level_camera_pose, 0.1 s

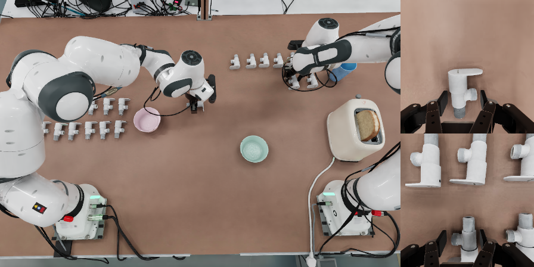R 449 1007 662, 1 100 0, 100 -1 4, 58. L -35 1011 520, 0 100 0, 3 0 -100, 58. Camera 1025, -1 94 35, 100 1 0
R612752415501600500600499504058 L491753380500600500503500400058

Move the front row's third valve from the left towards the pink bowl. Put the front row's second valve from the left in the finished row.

R613751415500600499600500505018 L491752380500600500504499400018
